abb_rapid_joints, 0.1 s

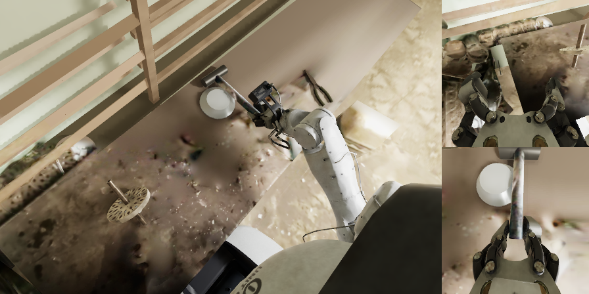R joints -102 -77 122 -116 -65 -19 57, 375 -437 41, 73 -3 -68, -4 -100 1, 27. L joints 109 -80 -122 -134 51 -29 -60, 363 337 165, 81 -23 -54, -27 -96 1, 120. Camera 244 33 856, 14 -34 -93, -72 -67 14
T_ROB_R: MoveAbsJ [-102.1,-77.2,121.8,-116.1,-64.9,-19.0,56.5], vmax, fine, tool0;
T_ROB_R: g_MoveTo 27.3;
T_ROB_L: MoveAbsJ [108.6,-80.5,-121.7,-134.0,50.7,-28.9,-59.9], vmax, fine, tool0;
T_ROB_L: g_MoveTo 120.2;

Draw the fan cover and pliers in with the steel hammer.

T_ROB_R: MoveAbsJ [-103.9,-80.1,117.6,-120.1,-68.3,-17.1,56.4], vmax, fine, tool0;
T_ROB_R: g_MoveTo 0.0;
